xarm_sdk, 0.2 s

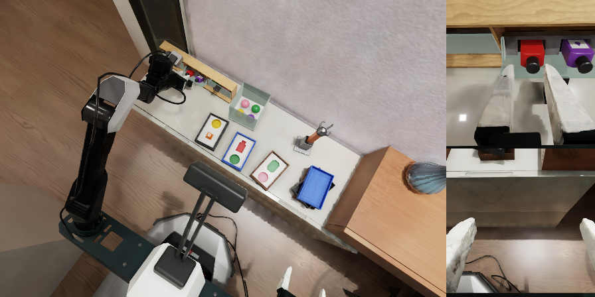R 143 -340 160, 82 -3 -56, -6 -100 -2, 101. L 575 365 61, 76 -5 -65, -7 -100 -1, 29. Camera 203 -33 888, 22 13 -97, 50 -87 0
right.set_servo_cartesian([143.3, -339.6, 160.2, -177.7, -55.6, -5.2])
right.set_gripper_position(850)
left.set_servo_cartesian([574.8, 365.5, 61.2, -179.5, -49.6, -4.5])
left.set_gripper_position(244)

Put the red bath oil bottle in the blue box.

left.set_servo_cartesian([581.5, 363.7, 55.2, -179.5, -49.4, -4.6])
left.set_gripper_position(227)
